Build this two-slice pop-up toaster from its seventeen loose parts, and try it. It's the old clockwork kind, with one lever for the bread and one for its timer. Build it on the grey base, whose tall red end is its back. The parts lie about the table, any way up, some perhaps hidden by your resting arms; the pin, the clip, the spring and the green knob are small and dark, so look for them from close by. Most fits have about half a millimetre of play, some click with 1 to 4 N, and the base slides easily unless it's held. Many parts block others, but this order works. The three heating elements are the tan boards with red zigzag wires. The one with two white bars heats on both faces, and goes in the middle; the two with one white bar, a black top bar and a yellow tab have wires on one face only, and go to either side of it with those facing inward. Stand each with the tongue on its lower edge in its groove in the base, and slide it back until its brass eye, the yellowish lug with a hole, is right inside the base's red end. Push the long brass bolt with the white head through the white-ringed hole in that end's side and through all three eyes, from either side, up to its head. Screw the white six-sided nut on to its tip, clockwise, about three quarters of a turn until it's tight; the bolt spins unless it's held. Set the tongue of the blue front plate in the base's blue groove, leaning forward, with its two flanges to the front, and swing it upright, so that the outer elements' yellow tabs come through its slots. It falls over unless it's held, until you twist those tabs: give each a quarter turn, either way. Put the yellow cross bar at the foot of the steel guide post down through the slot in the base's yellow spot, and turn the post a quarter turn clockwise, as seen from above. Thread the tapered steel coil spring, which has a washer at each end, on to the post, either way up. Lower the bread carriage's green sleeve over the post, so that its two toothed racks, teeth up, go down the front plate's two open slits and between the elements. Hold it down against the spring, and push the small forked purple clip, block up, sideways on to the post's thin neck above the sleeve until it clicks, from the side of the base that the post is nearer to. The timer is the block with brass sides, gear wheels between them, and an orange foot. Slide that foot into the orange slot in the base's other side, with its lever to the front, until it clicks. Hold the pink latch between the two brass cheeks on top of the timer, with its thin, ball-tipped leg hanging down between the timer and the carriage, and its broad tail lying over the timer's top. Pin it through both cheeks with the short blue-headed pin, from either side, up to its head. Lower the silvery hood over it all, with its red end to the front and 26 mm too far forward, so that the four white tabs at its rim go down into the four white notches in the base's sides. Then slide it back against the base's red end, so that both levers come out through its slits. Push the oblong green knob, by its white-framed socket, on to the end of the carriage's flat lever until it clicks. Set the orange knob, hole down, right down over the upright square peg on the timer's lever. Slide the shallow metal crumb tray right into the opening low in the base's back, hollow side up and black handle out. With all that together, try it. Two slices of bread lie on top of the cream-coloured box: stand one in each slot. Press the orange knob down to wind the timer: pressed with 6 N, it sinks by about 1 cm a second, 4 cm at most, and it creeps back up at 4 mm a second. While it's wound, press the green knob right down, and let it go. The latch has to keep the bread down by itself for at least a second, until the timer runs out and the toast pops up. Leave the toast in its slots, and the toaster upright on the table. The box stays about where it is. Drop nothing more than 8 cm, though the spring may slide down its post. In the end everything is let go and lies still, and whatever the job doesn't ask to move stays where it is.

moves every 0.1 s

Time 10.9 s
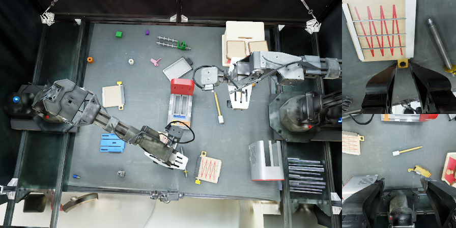C575 R542697318489599498508503600061 L489759270499600501593501464018

R529479516487518514500 L507453506501499497490
R533475516483524519500 L512436511500499494490
R519472517482529525500 L521427525501499489490
R503471518482532527500 L526428539503499487490
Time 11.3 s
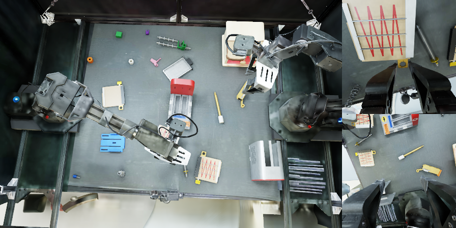C575 R551687324465593489530522593061 L491745274502600503593500464018

R483468524482532528478 L530434551504498485490
R471465532482533529478 L530439556505497484490
R463468543484530526488 L527443560506497483490
R460471550487527524500 L524444561508498483490
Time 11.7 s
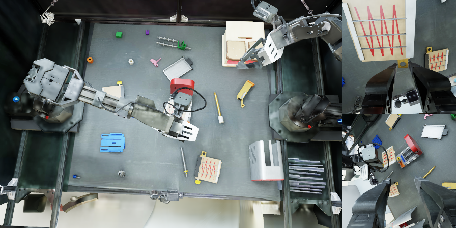C575 R542673337428570496550556566040 L502726295518598511593486467018

R458480555490522519500 L521444563509498483490
R457485556492518516500 L517446563509498483490
R458494549494514512500 L512446565510497484490
R460501543495512510500 L508448567511497485490
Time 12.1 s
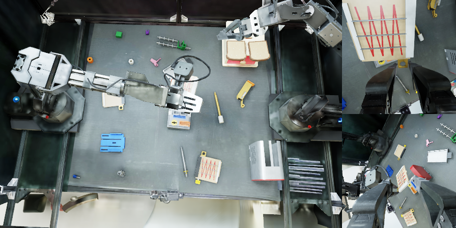C575 R530669354418556507552569551040 L508713313533592521591475467018

R464507531497508506500 L502452565512497486490
R467509521498505504500 L498454564513497487490
R472511509499502502500 L495457557512497488490
R477510502 L493462552511497490490
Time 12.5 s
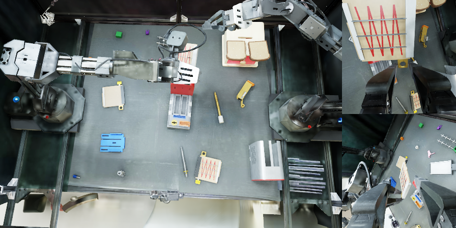C575 R520672363416552514552573545040 L509699335544583534588467467018

R485507499 L492468543510498492490
R491503498 L491473537509499493490
R495501499 L492477527507500494490
R496500498 L493480521506500495490
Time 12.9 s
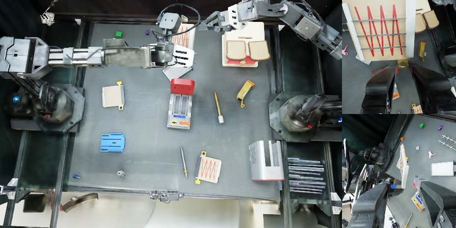C575 R517673364416552514552573545040 L507692349549575543586463466018

R496501498 L495485513504500497490
R496501498 L497489507503500498490
R496501498 L498491503
R496501498 L498491502
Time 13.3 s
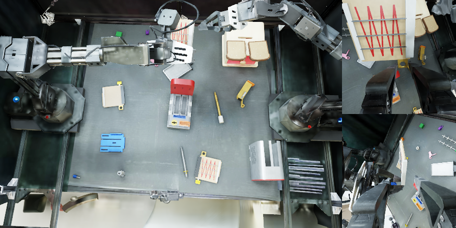C575 R517673364416552514552573545040 L507691351550574545586463465018

R496501498 L498491501
R497499498 L498491501
R498500498 L498492502
L498492501
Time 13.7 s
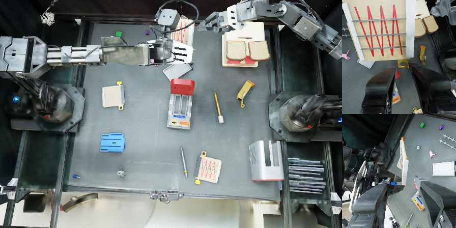C575 R516673363415552513552573545040 L507690351550574545586463465018

L498492501
L498493501
L499495500
L499497500
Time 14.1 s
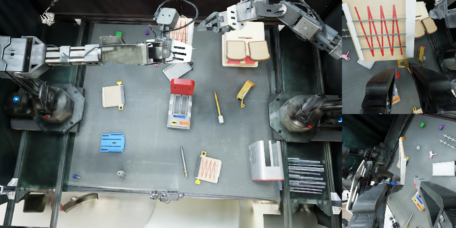C575 R516673363415552513551573545040 L507689351550573546586463465018

L499497500
L499497500
L499497500
L499497500
L500498500
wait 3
R499502500499499500500
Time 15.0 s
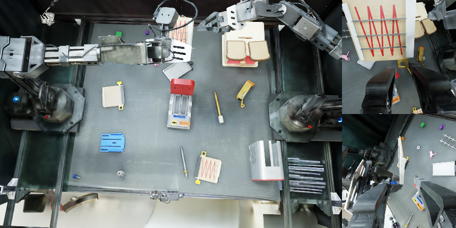C575 R516673363415552513551573545040 L506689351551573546586462465018

R497504500498499501500
R496504501
R495505503
R494505503
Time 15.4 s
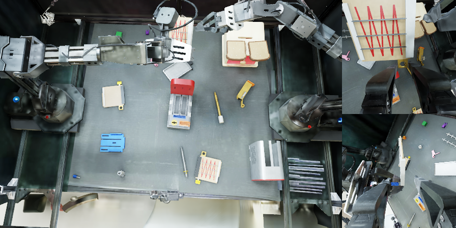C575 R514674363415551511550575543040 L506688351551573546586462465018

R493505502
R493505501
R493504501
R496502501
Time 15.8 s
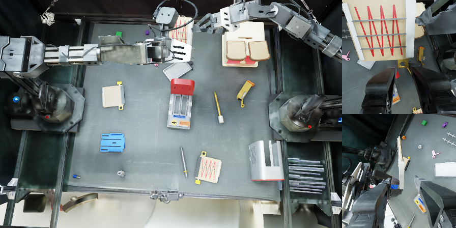C575 R512676364415551511551575543040 L506688351551573546586462465018

R498499501
hold
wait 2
R500498500
hold
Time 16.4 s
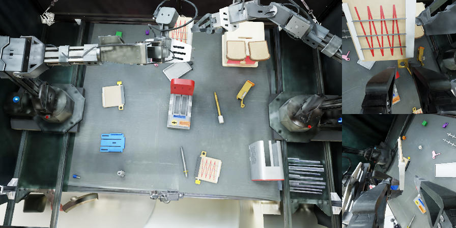C575 R512676364415551511551575544040 L506688351551573546586462465018

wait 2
R499500500
R498500500
R496501500
R495503501
R494504501
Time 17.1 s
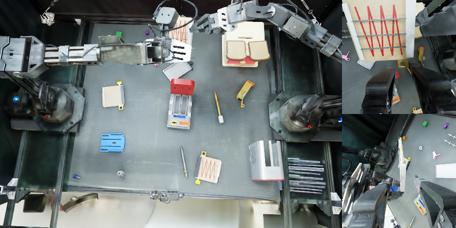C575 R511677364415551511550574544040 L506688351551573546586462465018

R494504501
R494504501
R494503501
R495502501
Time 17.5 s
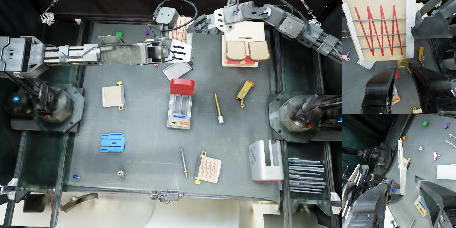C575 R509678364415551511550574544040 L506688351551573546586462465018

R496502501
R497501500
hold
hold
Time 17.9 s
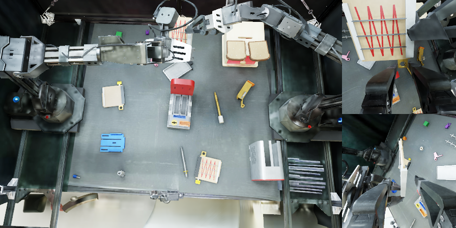C575 R508679364415551511550574544040 L506688351551573546586462465018

hold
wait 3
R500501500501500499461
R500501500500500499461
R500500500500500500475
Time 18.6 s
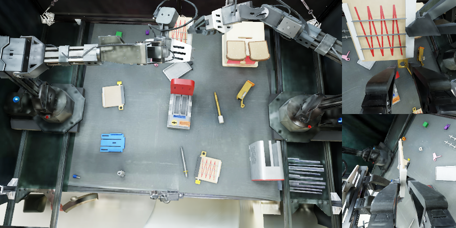C575 R508679365415551512551573545009 L506688351551573546586462465018

R500500500499500500492
R500500500499500500492
R500500500499500500492
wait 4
L500500499499500500515
L499501500499500500515
L497497494500501501512
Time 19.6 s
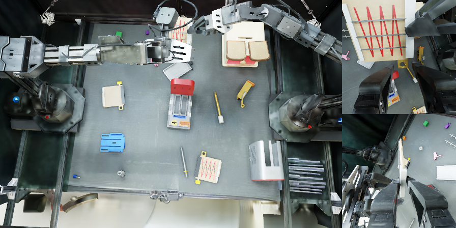C575 R507679364415552511551574545009 L506688351551573545586462465030

L494492489
L492489487
L492486487
L492485490
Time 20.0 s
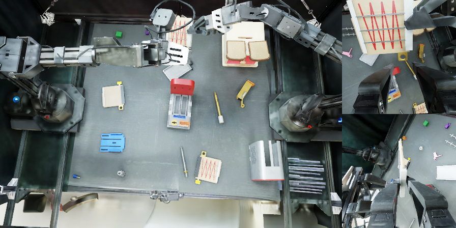C575 R507679364415552511551574545009 L504686348550574545586464464031

L492484491
L483490506500501505500
L474494521501503510500
L456501534500506519500
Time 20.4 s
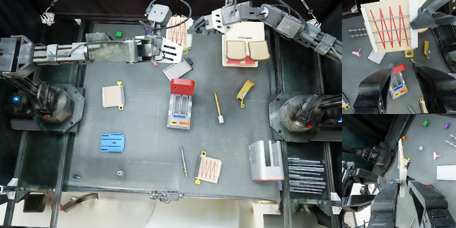C575 R507679364415552511551574545009 L497683350545577544587473459031

L443507540498509525500
R495502486504495496492 L432513536495513527500
R490504473507490493492 L426518528491516528500
R485510450514480487492 L425522518488519526500
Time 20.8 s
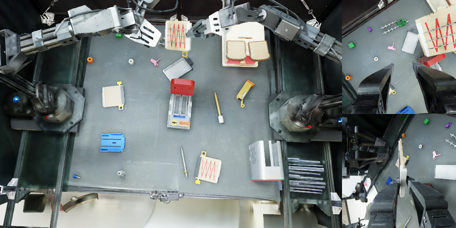C575 R506680359417556508551568553009 L474687363525590535582500442031

R482514436520474483492 L426525511485521524500
R484516431527470480492 L435525502484521518500
R487516432531468480492 L443526496483520514500
R491514441534468481492 L456523492485516509500
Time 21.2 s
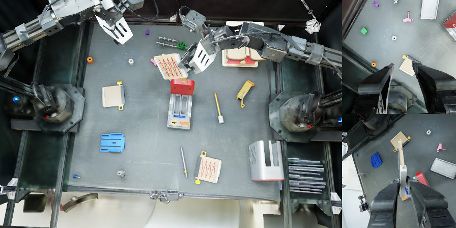C575 R500684336431573501537535586009 L451694366511598515562505421031

R493512449536468482492 L465521490486513507500
R496512460537468482492 L480514492491507504500
R497511466537468483492 L491509495494502502500
R499513475535467482492 L498506496496500501500
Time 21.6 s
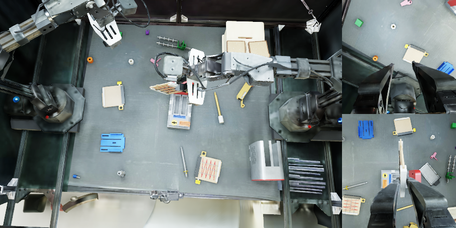C575 R497689321447584510500488599009 L444698364508599507554501416031

R499515480533467481492 L499505498
R501520488529466479492 L499505499
R503523492525465477492 L499504498
R505527497521464475492 L499505498
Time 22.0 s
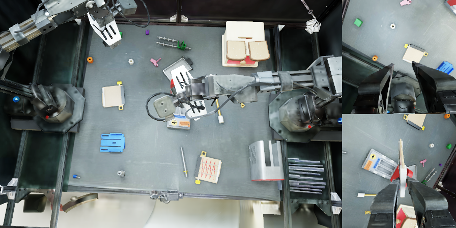C575 R498696316464591520450464579009 L444698364508600506554501416031

R506530500518463473492 L499505498
R507533501514463472492 L499505498
R508536501512464472492 L500504498
R508540502508467475492 L500504498
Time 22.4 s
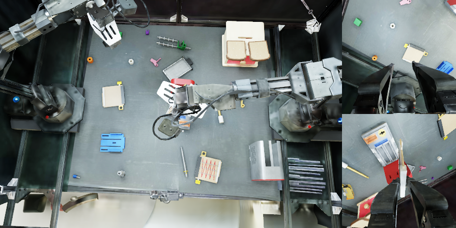C575 R499707317484596523414475544009 L444698364508600506554501416031

R508543502506470477492 L500503499
R508543504504478482492 L500503499
R510544507503485485492 L499504499
R510537507501492490492 L499504500
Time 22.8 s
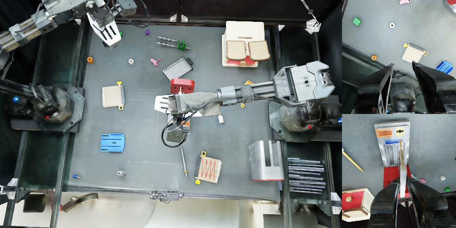C575 R501723317499597525401496513009 L444698364507600505554500416031

R509530507501496493492 L500503500
R508517507501499496492 L501502500
R507509506 L501502500
R506504505 L501502500
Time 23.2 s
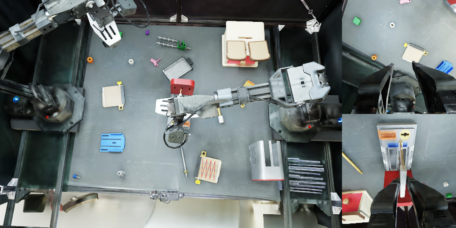C575 R502728317501597525401498511009 L444698364507600505554500416031

R506503505 L501502500
R506503505 L501502500
R504502505 L501502500
R503500503 L501502500
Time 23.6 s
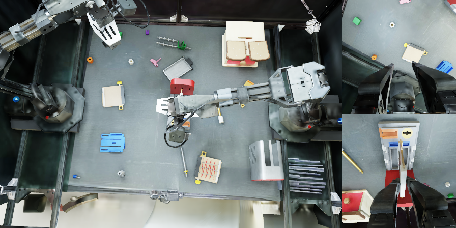C575 R503729318502597526401500511009 L444698364507600505554500416031

R502500501
hold
hold
hold
hold
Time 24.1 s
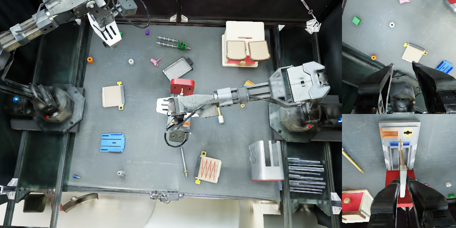C575 R503729319503597526401500511009 L444699364507600504554500416031

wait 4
R500500501
R500501502
R500502503
R499503504
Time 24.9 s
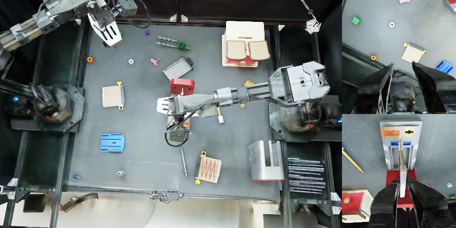C575 R503730319503597526401501511009 L444699364507600504554500416031

R499503502
R499504502
R499503500
R499502500
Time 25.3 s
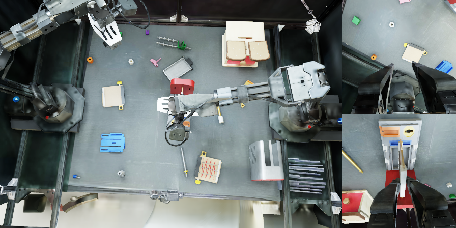C575 R503730320503597526401500511009 L444699364507600504554500416031

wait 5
R500503500
R500505500
R500506500
R500506500
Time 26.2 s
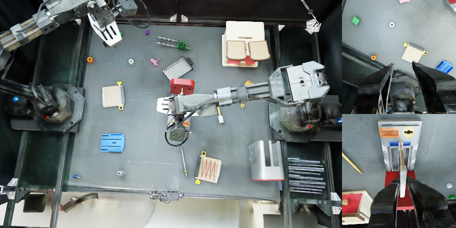C575 R503731320503597526401500511009 L444699364507600504554500416031

R500504500
R501503500
R500502500
R500502499
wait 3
R500502500
R499503500
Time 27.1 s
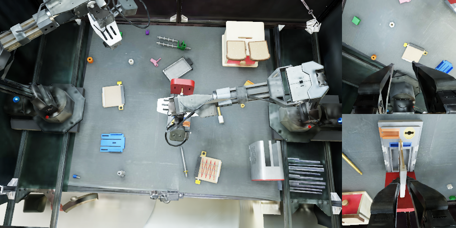C575 R503732320503597526401500510009 L444699364507600504554500416031

R499504500
R500506500
R500505501
R501505501
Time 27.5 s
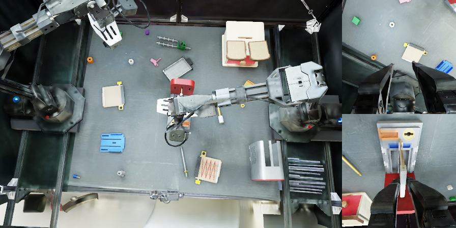C575 R503733320503597526401500510009 L444699364507600504554500416031

R501504500
R501503500
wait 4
R500501501
R500501503
R500501505
R500501506
R500501508
R501501509
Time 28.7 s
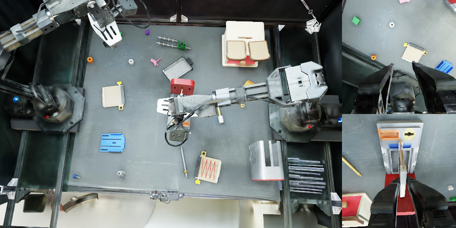C575 R503734320503597526401500511009 L444699364507600504554500416031

R501501510
R501501512
R501500513
R501500513
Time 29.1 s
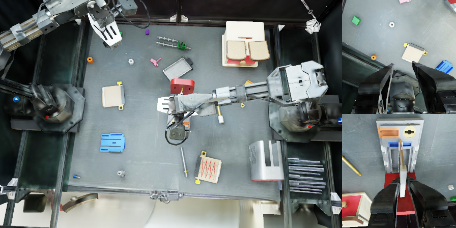C575 R503734321503597526401500511009 L444699364507600504554500416031

R501501513
R501500512
R501500512
R501500513
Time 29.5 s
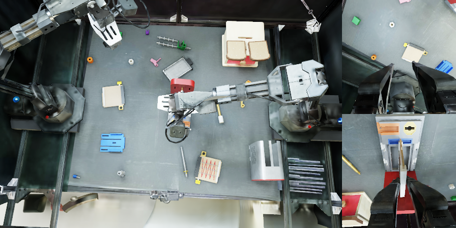C575 R503734323503597526401500511009 L444699364507600504554500416031

R501500512
R501500512
R501500510
R501500510
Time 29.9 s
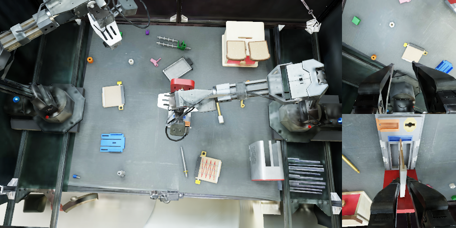C575 R503734324503597526401500511009 L444699364507600504554500416031

R500500508
R501500507
R501500507
R501500507
R501499507
R501500507
R500500506
